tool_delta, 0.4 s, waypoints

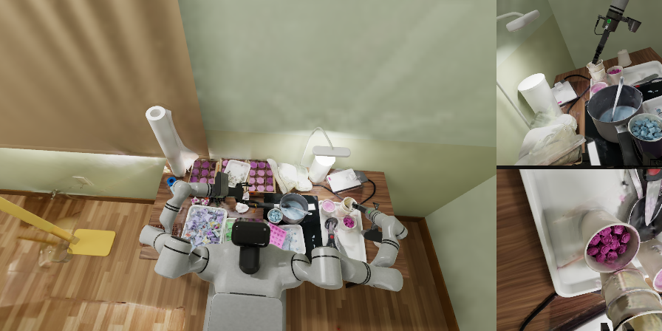R 564 1210 518, -4 78 63, -96 -21 21, 19. L 17 1093 523, 83 52 19, 0 35 -94, 65. Camera 1347, 1 85 53, 100 -1 0

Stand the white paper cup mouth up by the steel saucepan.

R494485459506502503541 L500500500500500500501
